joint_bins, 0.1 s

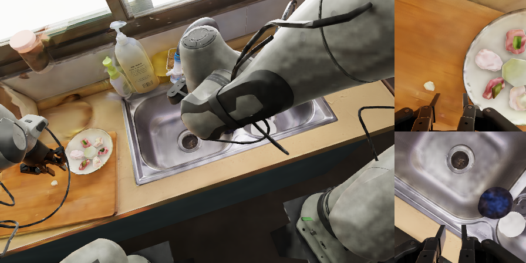R joints 22 -8 12 -152 4 144 -6, 344 -65 139, 0 0 -100, 58 -81 0, 26. L joints 21 6 0 -146 12 148 0, 396 475 79, -9 6 -99, 19 -98 -8, 35. Camera -4 -2 807, 46 -2 -89, -28 -95 -12

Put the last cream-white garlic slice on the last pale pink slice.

128 128 128 128 128 128 128 75 131 129 133 127 118 133 113 102
